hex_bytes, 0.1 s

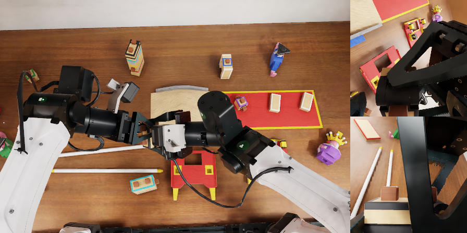R -53 577 180, -91 40 13, -6 -43 90, 63. L -66 562 186, 81 59 5, 56 -75 -34, 75. Camera 793, 0 93 36, 100 0 0

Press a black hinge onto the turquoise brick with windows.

800800800800800800C2B7FC7FC81980C80280232D
